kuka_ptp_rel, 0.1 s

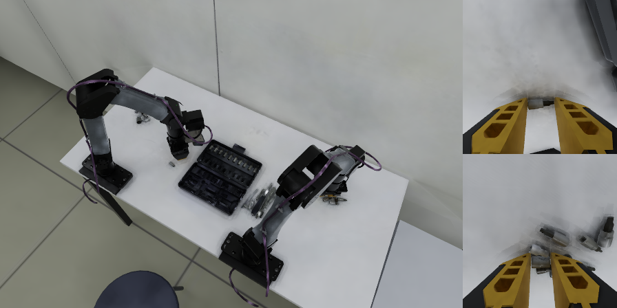R joints -20 114 72 -49 0 -50, 328 -427 12, 0 0 -100, 51 -86 0, 24. L joints -42 102 56 -47 -1 -4, 205 124 13, -2 4 -100, -62 -78 -2, 34. Camera -239 -376 1035, 45 27 -85, 51 -86 0

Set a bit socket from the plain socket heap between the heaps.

R: GRIP(19.2)
L: PTP_REL {A1 -0.01, A2 -0.48, A3 0.04, A4 -0.14, A5 0.00, A6 -0.01}
L: GRIP(24.6)
